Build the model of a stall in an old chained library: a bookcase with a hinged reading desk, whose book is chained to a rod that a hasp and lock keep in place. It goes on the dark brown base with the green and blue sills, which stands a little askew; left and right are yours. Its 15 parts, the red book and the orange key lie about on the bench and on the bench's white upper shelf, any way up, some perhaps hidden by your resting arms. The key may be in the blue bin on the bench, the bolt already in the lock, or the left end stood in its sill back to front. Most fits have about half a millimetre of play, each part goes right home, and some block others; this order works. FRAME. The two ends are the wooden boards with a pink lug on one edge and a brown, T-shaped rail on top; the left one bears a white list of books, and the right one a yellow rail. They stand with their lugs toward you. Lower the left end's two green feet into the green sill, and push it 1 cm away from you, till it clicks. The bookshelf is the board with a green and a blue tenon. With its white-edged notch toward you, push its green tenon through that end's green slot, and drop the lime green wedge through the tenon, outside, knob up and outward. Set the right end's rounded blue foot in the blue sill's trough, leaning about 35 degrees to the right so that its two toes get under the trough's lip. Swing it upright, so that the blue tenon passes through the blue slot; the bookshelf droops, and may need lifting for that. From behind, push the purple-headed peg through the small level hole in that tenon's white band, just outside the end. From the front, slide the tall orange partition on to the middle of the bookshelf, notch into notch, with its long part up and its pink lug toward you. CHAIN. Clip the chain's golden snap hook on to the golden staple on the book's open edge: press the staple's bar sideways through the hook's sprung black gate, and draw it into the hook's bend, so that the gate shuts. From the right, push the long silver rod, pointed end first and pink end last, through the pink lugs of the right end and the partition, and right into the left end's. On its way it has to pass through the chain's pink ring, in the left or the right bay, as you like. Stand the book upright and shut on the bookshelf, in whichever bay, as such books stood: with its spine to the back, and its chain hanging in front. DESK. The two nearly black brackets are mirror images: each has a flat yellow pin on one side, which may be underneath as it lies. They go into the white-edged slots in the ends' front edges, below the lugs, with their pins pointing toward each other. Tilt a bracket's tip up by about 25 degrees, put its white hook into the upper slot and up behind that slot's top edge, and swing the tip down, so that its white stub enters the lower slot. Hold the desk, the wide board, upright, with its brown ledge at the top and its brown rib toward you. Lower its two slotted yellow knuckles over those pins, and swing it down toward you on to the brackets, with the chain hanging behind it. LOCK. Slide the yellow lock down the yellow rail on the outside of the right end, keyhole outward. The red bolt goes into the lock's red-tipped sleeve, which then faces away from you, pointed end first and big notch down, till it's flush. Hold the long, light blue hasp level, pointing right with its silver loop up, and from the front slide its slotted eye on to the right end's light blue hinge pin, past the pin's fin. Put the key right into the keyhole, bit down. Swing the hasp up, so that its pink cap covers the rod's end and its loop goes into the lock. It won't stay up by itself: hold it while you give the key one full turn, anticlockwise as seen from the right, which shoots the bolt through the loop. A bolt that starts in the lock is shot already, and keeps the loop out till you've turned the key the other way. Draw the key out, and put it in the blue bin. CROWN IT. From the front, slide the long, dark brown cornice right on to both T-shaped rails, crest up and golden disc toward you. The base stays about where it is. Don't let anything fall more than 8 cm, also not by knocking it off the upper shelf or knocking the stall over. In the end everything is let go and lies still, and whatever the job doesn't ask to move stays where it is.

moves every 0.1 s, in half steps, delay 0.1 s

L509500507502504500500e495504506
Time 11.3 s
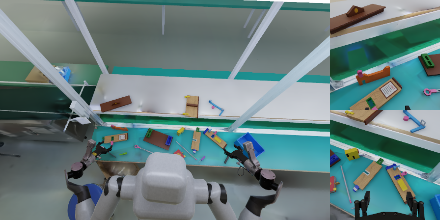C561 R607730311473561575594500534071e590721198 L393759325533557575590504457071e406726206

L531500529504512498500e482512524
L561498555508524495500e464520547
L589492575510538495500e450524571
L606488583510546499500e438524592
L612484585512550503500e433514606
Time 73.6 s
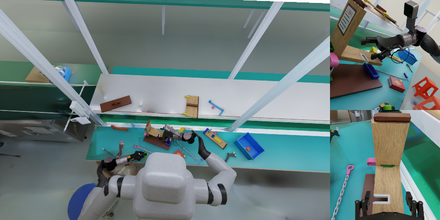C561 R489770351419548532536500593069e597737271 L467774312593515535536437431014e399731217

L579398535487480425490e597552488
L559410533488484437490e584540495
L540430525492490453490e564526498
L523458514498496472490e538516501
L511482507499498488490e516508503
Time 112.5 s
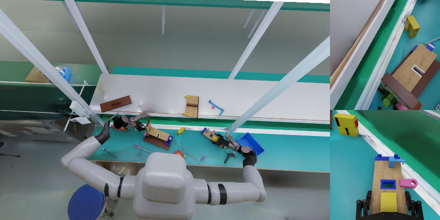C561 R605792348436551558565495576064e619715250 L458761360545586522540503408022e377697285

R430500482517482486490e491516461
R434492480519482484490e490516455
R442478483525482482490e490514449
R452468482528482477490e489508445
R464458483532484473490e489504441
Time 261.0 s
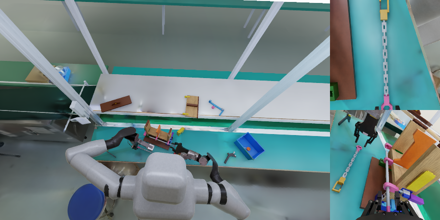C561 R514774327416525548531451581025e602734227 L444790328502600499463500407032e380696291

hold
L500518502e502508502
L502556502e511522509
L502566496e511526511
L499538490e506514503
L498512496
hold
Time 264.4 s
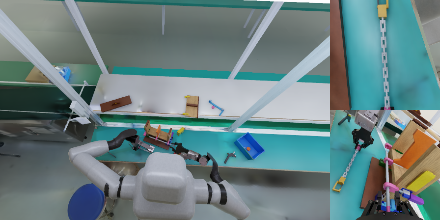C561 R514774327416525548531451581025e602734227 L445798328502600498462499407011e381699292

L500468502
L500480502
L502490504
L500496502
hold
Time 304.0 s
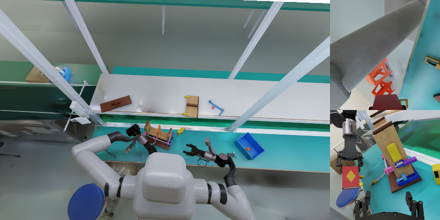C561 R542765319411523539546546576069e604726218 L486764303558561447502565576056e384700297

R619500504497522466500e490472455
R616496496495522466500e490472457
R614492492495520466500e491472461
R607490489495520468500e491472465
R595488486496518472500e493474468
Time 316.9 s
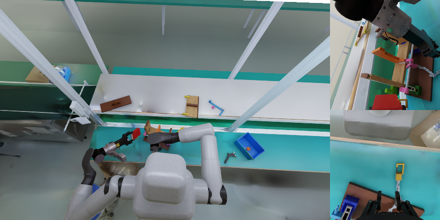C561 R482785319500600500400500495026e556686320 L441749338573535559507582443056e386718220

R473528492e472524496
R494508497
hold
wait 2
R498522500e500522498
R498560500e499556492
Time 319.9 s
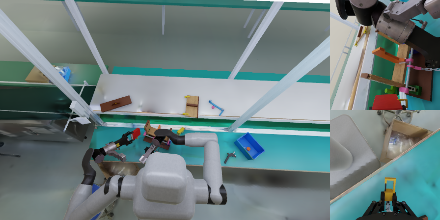C561 R466781310460588477427484566014e570708314 L441749338573535559507582443056e386718220

R531412533465568515490e587518458
R545424532469560509490e579514457
R552438526470550505490e569510458
R550450518476540502490e555506463
R541464512484528499490e542502470
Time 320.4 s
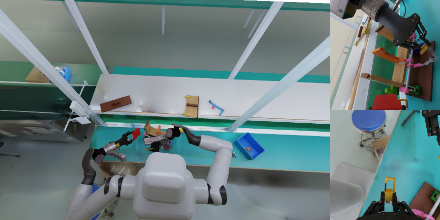C561 R475761316440577479474506596014e589712305 L441749338573535559507582443056e386718220

R525478506492516501490e525500482
R510488503498506500490e511500493
R504494502
R500496502
hold
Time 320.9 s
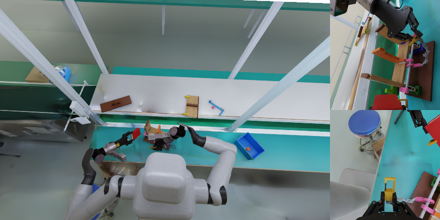C561 R480758317438576481484512598014e594712301 L441749338573535559507582443056e386718220

R498496502
R498496502
hold
R496500500500500502490e502502498
R486502497499502508490e499510494
R469506495497506514490e499520490
R459510490496508520490e497528484
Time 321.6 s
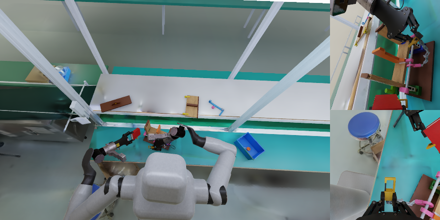C561 R478758317435574482485511598014e594714300 L441749338573535559507582443056e386718220

R449510486494512527490e496536480
R443510487490518529490e496542474
R439508487489524531490e493546470
R439504491485530531490e493548466
R448504497481534532490e493550462
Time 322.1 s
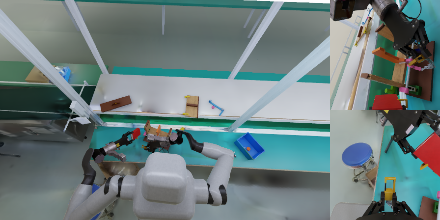C561 R463758317415553493500514599014e593723294 L441749338573535559507582443056e386718220

R458508506477540530490e492548459
R471516513472544525490e492546457
R483524514472544521490e492542455
R495532514471544517490e494538456
R505540512469542511490e494532458
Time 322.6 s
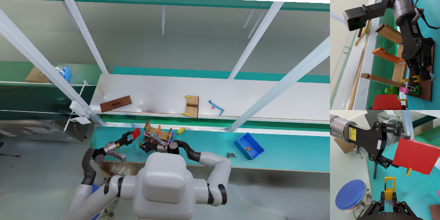C561 R455760323408532521532537587014e592734284 L441749338573535559507582443056e386718220

R511542507470538507490e495528462
R512540503476530504490e495522466
R512534497480522504490e498516474
R508522495488512503490e499508484
R501512494494504501490e499504494
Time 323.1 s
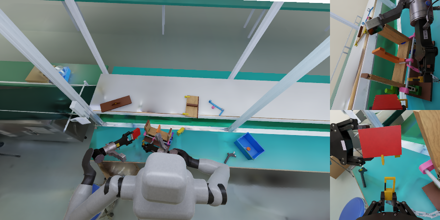C561 R458769326415534540552555565014e591740276 L441749338573535559507582443056e386718220

R500506498
hold
hold
hold
R480504522e477506516
R441504565e436514544
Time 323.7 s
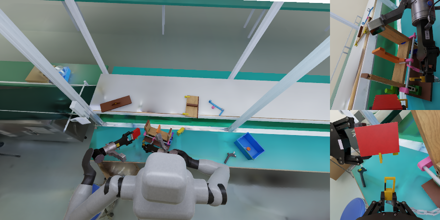C561 R458771326415535540553557563014e589740276 L441749338573535559507582443056e386718220

R433494578e424512553
R462486547e458504530
R491494515
hold
hold
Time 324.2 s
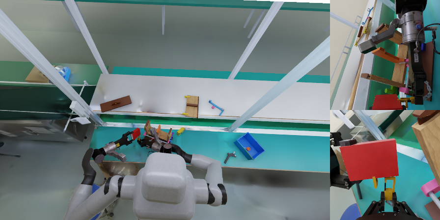C561 R448770336415535540553557563014e579742283 L441749338573535559507582443056e386718220

hold
hold
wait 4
R498496496
R493494493
R491490489502500500490
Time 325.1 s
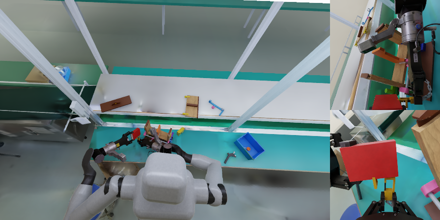C561 R448770336415535540553556563013e579742283 L441749338573535559507582443056e386718220

R491490487
R491494487
R493496487
R493498487
R493498487
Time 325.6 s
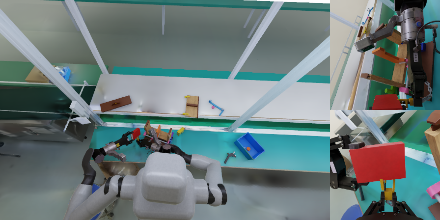C561 R447768335415534541553556564013e579743283 L441749338573535559507582443056e386718220

R493498487
R493498487
R493498489
R493498489
R495502488
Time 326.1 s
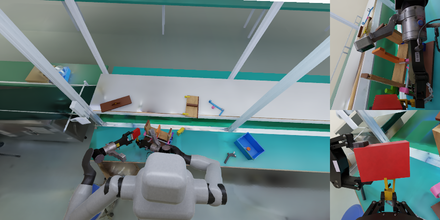C561 R446767334415535541553556564013e578743283 L441749338573535559507582443056e386718220

R497504488
R497504490
R497502492
R497504492
R497504490
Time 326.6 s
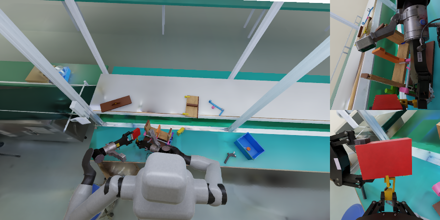C561 R446768333415535541553556564013e578743282 L441749338573535559507582443056e386718220

R497506488
R497504492
R497502494
R497500494
R498500496
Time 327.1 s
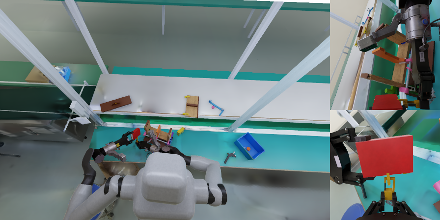C561 R445768331415535540553556564013e578743282 L441749338573535559507582443056e386718220

R498500496
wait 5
R500500500500500500514
R500500500500500500508
R500500500500500500505
hold
hold
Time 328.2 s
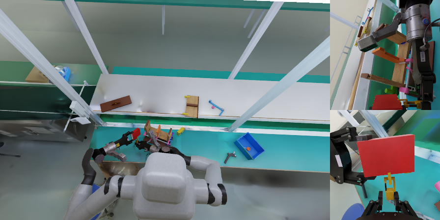C561 R445768331415534540553556564021e578743282 L441749338573535559507582443056e386718220

hold
R516494495e516496495
R544482480e545488484
R554482477e552486479
R531492489e529492487
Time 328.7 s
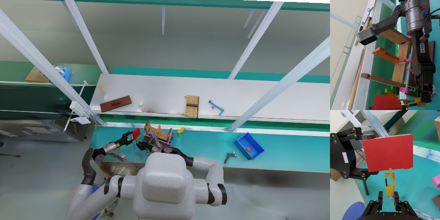C561 R450766328415534540553556564021e582743280 L441749338573535559507582443056e386718220

R510500499
R502500504
R502500504
R502500504
hold
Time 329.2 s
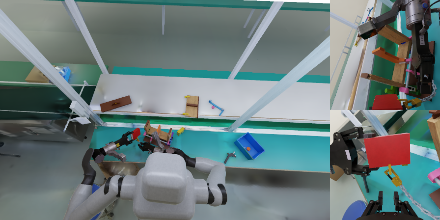C561 R452765327415534540553556564021e585742279 L441749338573535559507582443056e386718220

hold
hold
R504498502e502500496
R510492503496500504500e507504483
R518482504493498511500e513508467
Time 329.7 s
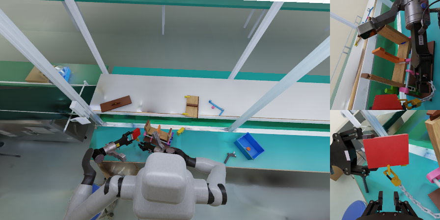C561 R453765328415534540553556564021e586742277 L441749338573535559507582443056e386718220

R533476507491498513500e520512452
R549472508489500513500e525512438
R563470507489500515500e528510427
R577472503489500515500e529504419
R588476500489498513500e531498415
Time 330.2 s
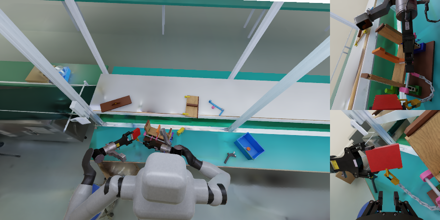C561 R464757329410527535543567560021e591744264 L441749338573535559507582443056e386718220

R594478492489498511500e531490415
R597482486491498509500e531484419
R594484476493496507500e529478423
R588486470492494503500e526476431
R575488467492494501500e523474442
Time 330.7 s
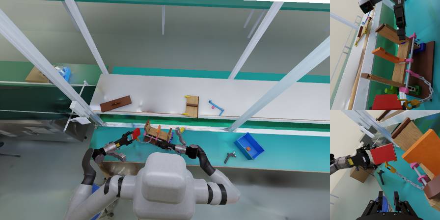C561 R487751325406521528534575556021e599741244 L441749338573535559507582443056e386718220

R560490471494496501500e520476454
R544492474496496500500e515480467
R525496484e508488479
R509500493e503496492
hold
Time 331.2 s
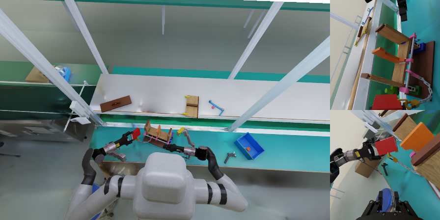C561 R499749319405522524532577555021e603736235 L441749338573535559507582443056e386718220

hold
hold
hold
hold
R504500504e500500500
